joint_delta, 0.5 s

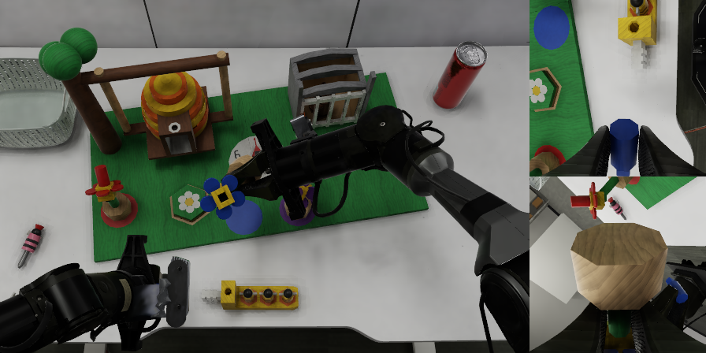R joints 27 107 -72 72 59 25, 291 39 215, -9 88 -47, -67 -40 -62, 15. L joints -51 62 -34 9 45 36, 155 147 151, 27 -20 -94, -96 0 -28, 17. Camera -1 -8 889, 41 1 -91, 2 -100 0

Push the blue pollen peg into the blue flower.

R500500500500500500485 L467249607476169485483
